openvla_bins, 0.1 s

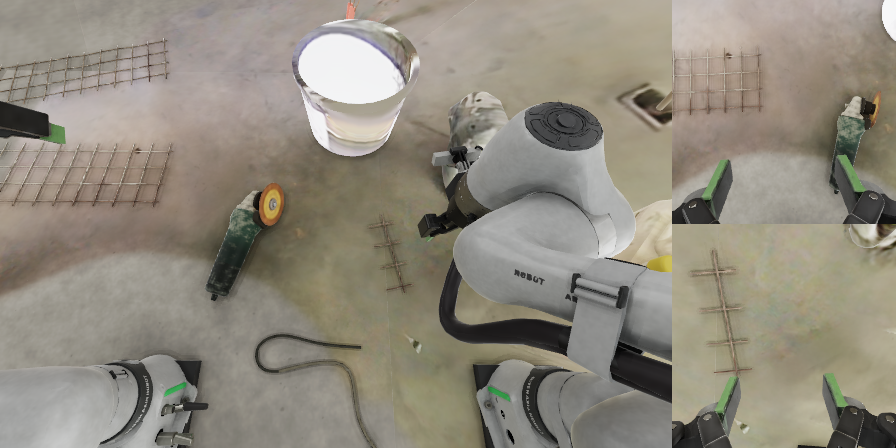R 229 17 610, 2 34 94, 99 -17 4, 71. L -425 -123 410, 1 -6 100, 100 1 -1, 86. Camera 721, 0 -40 -91

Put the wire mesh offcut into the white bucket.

122 131 134 124 128 127 195 128 128 128 128 128 128 255
